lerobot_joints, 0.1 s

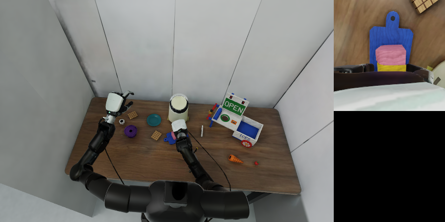R joints -26 8 27 -6 -108 8 61, 461 -12 36, 1 -1 -100, 90 43 0, 60, tips -44 114 172, -43 199 164, -32 123 99, -54 126 97, -74 129 93. L joints -26 55 -16 -13 29 9 12, 517 260 314, 67 -55 -50, 50 -15 85, 38, tips 11 124 180, 13 184 175, 16 127 110, 35 129 106, 53 131 102. Camera -137 25 1165, 57 4 -82, 6 -100 0
{"right_j1.pos": -26.2, "right_j2.pos": 8.4, "right_j3.pos": 27.4, "right_j4.pos": -6.4, "right_j5.pos": -107.5, "right_j6.pos": 8.0, "right_j7.pos": 61.1, "right_grip.pos": 63, "right_thumb_x.pos": -43.7, "right_thumb_y.pos": 114.5, "right_thumb_z.pos": 172.3, "right_index_x.pos": -42.7, "right_index_y.pos": 199.3, "right_index_z.pos": 163.9, "right_middle_x.pos": -32.2, "right_middle_y.pos": 122.7, "right_middle_z.pos": 99.5, "right_ring_x.pos": -54.0, "right_ring_y.pos": 126.1, "right_ring_z.pos": 97.3, "right_little_x.pos": -73.6, "right_little_y.pos": 128.9, "right_little_z.pos": 93.4, "left_j1.pos": -26.4, "left_j2.pos": 54.8, "left_j3.pos": -16.3, "left_j4.pos": -12.9, "left_j5.pos": 28.7, "left_j6.pos": 8.5, "left_j7.pos": 11.8, "left_grip.pos": 40, "left_thumb_x.pos": 11.3, "left_thumb_y.pos": 123.8, "left_thumb_z.pos": 180.2, "left_index_x.pos": 13.3, "left_index_y.pos": 184.0, "left_index_z.pos": 174.9, "left_middle_x.pos": 16.4, "left_middle_y.pos": 127.0, "left_middle_z.pos": 109.6, "left_ring_x.pos": 34.7, "left_ring_y.pos": 129.2, "left_ring_z.pos": 105.9, "left_little_x.pos": 52.8, "left_little_y.pos": 130.6, "left_little_z.pos": 102.2}

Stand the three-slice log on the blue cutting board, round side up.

{"right_j1.pos": -27.6, "right_j2.pos": 8.4, "right_j3.pos": 26.9, "right_j4.pos": -8.2, "right_j5.pos": -107.2, "right_j6.pos": 7.0, "right_j7.pos": 64.3, "right_grip.pos": 71, "right_thumb_x.pos": -43.7, "right_thumb_y.pos": 114.8, "right_thumb_z.pos": 172.3, "right_index_x.pos": -42.7, "right_index_y.pos": 199.2, "right_index_z.pos": 163.9, "right_middle_x.pos": -32.2, "right_middle_y.pos": 122.7, "right_middle_z.pos": 99.4, "right_ring_x.pos": -54.0, "right_ring_y.pos": 126.1, "right_ring_z.pos": 97.3, "right_little_x.pos": -73.6, "right_little_y.pos": 128.9, "right_little_z.pos": 93.4, "left_j1.pos": -26.4, "left_j2.pos": 54.8, "left_j3.pos": -16.3, "left_j4.pos": -12.9, "left_j5.pos": 28.7, "left_j6.pos": 8.5, "left_j7.pos": 11.8, "left_grip.pos": 46, "left_thumb_x.pos": 11.3, "left_thumb_y.pos": 124.2, "left_thumb_z.pos": 180.1, "left_index_x.pos": 13.3, "left_index_y.pos": 183.7, "left_index_z.pos": 174.9, "left_middle_x.pos": 16.4, "left_middle_y.pos": 127.0, "left_middle_z.pos": 109.6, "left_ring_x.pos": 34.7, "left_ring_y.pos": 129.2, "left_ring_z.pos": 105.9, "left_little_x.pos": 52.8, "left_little_y.pos": 130.6, "left_little_z.pos": 102.2}
